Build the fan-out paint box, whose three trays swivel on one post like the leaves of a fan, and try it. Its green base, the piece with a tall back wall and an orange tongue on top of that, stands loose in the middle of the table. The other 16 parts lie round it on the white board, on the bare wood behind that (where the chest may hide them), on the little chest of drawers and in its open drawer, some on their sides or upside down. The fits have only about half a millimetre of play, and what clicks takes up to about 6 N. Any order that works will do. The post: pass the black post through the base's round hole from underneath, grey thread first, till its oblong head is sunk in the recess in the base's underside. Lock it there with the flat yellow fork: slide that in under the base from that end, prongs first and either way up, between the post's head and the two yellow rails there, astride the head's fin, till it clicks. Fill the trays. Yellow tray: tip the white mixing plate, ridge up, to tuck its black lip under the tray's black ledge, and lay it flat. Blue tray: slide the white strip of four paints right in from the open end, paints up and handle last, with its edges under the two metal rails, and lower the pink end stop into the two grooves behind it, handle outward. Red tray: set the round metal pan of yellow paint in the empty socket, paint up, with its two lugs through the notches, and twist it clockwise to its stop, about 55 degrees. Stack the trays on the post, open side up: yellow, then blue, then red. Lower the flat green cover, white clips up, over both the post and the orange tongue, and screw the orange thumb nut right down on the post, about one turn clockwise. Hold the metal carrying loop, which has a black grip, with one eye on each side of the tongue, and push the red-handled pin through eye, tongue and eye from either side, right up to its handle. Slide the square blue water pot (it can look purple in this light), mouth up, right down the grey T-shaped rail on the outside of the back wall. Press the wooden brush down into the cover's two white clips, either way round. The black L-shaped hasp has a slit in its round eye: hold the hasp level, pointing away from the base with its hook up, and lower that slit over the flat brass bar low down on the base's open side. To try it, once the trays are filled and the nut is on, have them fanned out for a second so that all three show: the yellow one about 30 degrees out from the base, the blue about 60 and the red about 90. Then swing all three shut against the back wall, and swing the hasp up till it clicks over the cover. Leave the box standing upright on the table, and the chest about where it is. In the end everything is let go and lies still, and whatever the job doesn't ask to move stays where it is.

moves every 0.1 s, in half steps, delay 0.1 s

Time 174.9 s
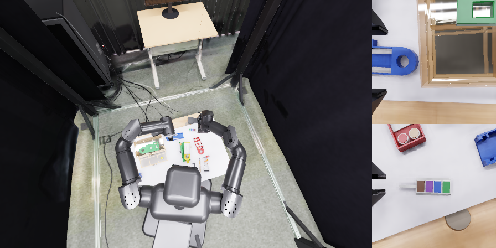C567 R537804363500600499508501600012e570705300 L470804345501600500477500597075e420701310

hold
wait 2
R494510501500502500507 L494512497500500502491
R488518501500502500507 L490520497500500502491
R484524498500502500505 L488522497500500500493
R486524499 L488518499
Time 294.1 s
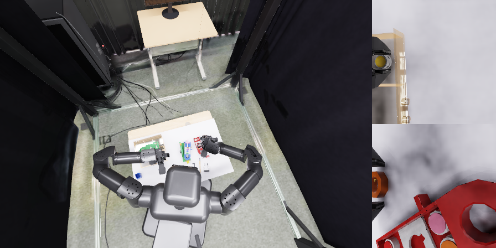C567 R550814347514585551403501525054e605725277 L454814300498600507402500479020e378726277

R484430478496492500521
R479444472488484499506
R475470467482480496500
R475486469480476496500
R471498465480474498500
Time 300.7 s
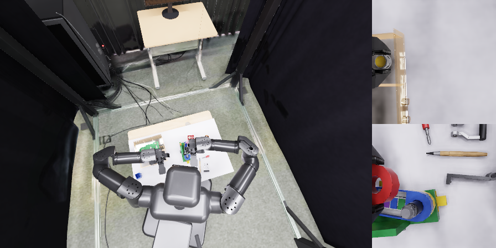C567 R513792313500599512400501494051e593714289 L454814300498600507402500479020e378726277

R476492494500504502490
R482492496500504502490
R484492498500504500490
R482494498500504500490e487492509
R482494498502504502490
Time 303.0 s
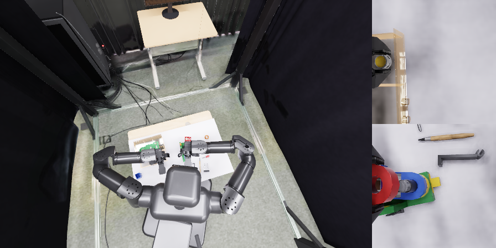C567 R506789307500599513400500500051e589714292 L454814300498600507402500479020e378726277

R499506474
R498512480
R499518490
R500520496
R500520498
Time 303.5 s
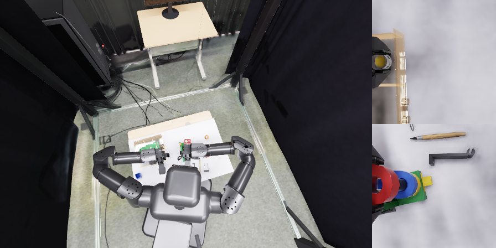C567 R506791304501599513400501500051e588716292 L454814300498600507402500479020e378726277

R500520498
R498520496
R498518496
R500514496
R503514494
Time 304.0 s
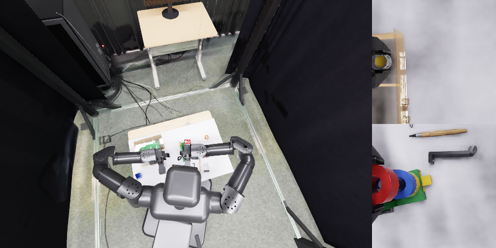C567 R505793305500599513400500500052e588717292 L454814300498600507402500479020e378726277

R501512494
R501512494
R501510494
R501510494
R501510494
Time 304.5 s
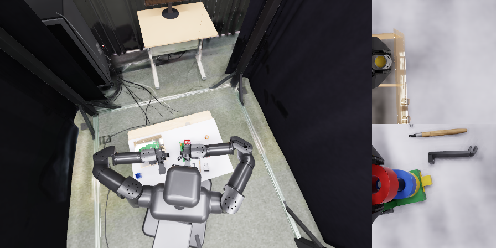C567 R505793305500599514400500500051e588717292 L454814300498600507402500479020e378726277

R501510494
R501510494
R501510494
R501510494
R501510494
R501510494
R503512492
R503512488
R503512488
R503512488
R503512490
R503512490
R503512490
R503512490
R503512490
R503512490
R503512490
R503512490
R503512490
R503512490
R503512490
R501512486
R502514484
R504514484
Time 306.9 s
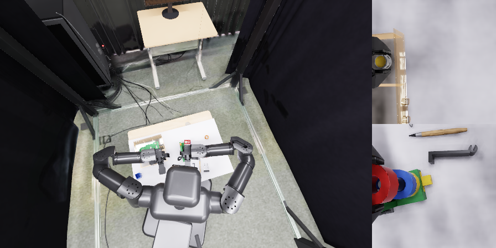C567 R505793305500599515400500501051e588717292 L454814300498600507402500479020e378726277

R503514486
R503514486
R503514486
R503514486
R503514486
R503514486
R503514486
R503514486
R503514486
R503514486
R503514486
R503514486
R503522486
R504532484494498499490
R504540484492498499490
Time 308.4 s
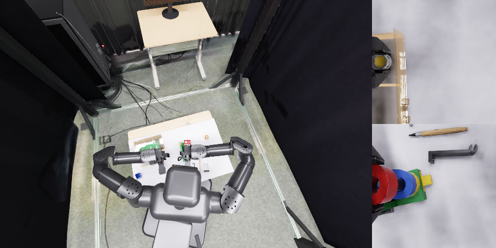C567 R506795304500599514400500500051e588718292 L454814300498600507402500479020e378726277

R503538488
R503530490
R503534486
R500500500500500500490
R500500500
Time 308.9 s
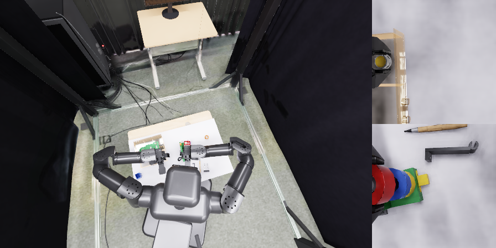C567 R506796305500599513400500500052e588719292 L454814300498600507402500479020e378726277

R498498502
hold
hold
hold
hold
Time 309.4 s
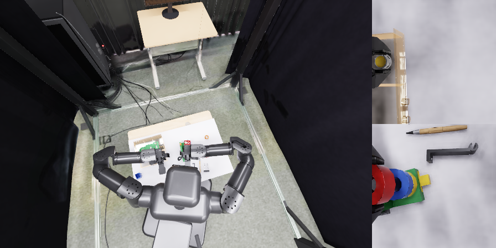C567 R505796305500599513400500500051e588718292 L454814300498600507402500479020e378726277

hold
hold
R500494500
R500490500
R498492500
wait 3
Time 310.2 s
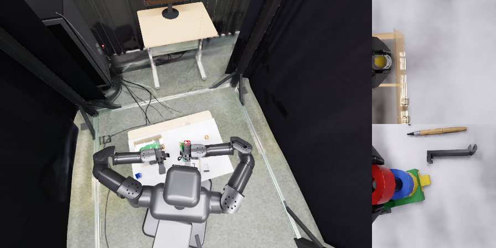C567 R505794305500599513400500500051e588718292 L454814300498600507402500479020e378726277

R500502500514500501490
R500506500526500501490
R503510490528500501490
R503514488526500501490
R503516486512498499490
R506516484
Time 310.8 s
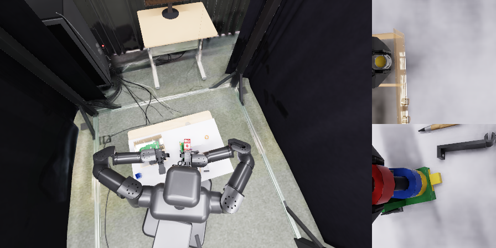C567 R505794306499593536400498500051e588720291 L454814300498600507402500479020e378726277

R505514490
R505512490
R505512490
R505512490
R503512490
R503512490
R505512490
R505512490
R505512490
R505512490
R505512490
R505514486
R506514484
R508514483
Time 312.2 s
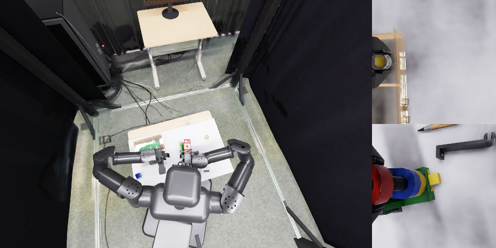C567 R505794306498593537400498500051e588720291 L454814300498600507402500479020e378726277

R508514481
R508514483
R508514485
R503508492
R503506494
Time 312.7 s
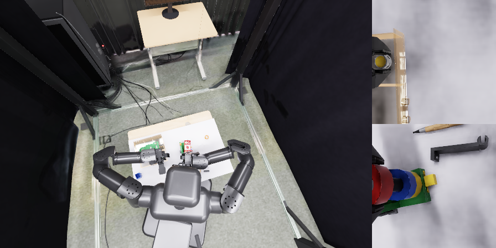C567 R506795304499594535400499500051e589721291 L454814300498600507402500479020e378726277

R502504496
R500504496
R500504496
R502504496
R502504496
R500504496
R500504496
R502504496
R502504496
R500506498
R498506500
R498506500
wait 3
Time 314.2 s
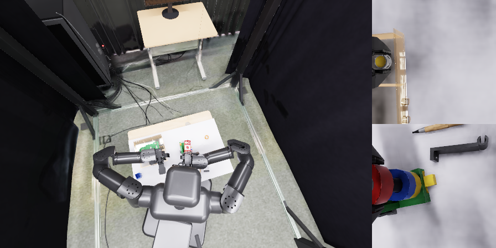C567 R506796304499594535400499500051e588721291 L454814300498600507402500479020e378726277

R498510500
R500516500
R500520500
R500520500
R500520500
R500518500
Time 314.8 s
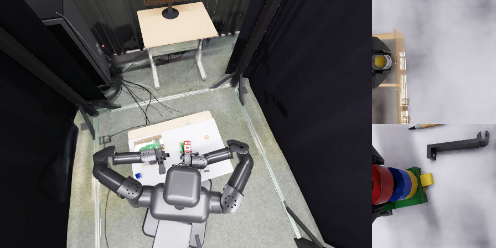C567 R506800304499594535400499500051e588723291 L454814300498600507402500479020e378726277

R500514500
R500516498
R500518498498502500490
R500516498
R500512496
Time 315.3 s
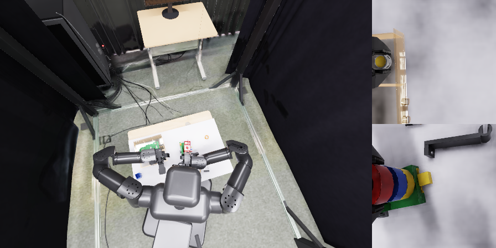C567 R505803305499594535400499501052e587724291 L454814300498600507402500479020e378726277

R500506496
R500506496
R500506496
R502506496
R502506496
R500506496
R500506496
R502506496
R502506496
R500506496
R500506496
R502506496
R502506496500500500514
R500506496500500500507
R500506496498500500505
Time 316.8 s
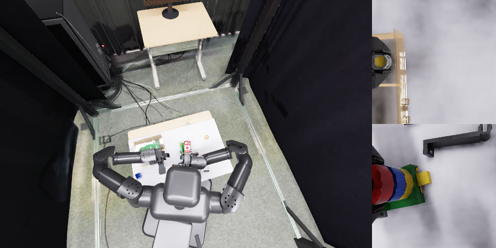C567 R505803304499594535400499501058e587725291 L454814300498600507402500479020e378726277

hold
hold
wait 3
R500488500
R500476500
R502468502
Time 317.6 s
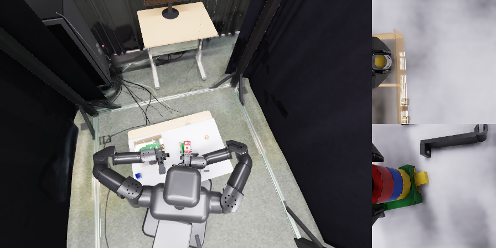C567 R505802304499594533400499501058e587724291 L454814300498600507402500479020e378726277

R502466504
R502474504
R501474506502496498500
R505472507500492496500
R507468511500490496500
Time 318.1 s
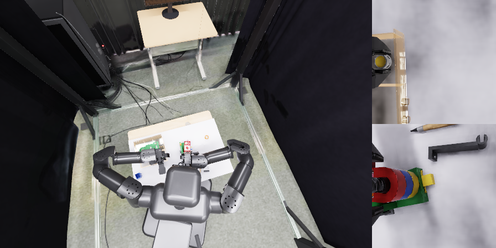C567 R506796304499594533400500498058e588720291 L454814300498600507402500479020e378726277

R507466513500490496500
R505472511500492498500
R505480513502492498500 L502488500500502500500
R507488513500490496500 L504476500498504498500
R507488513500488496500 L506468505
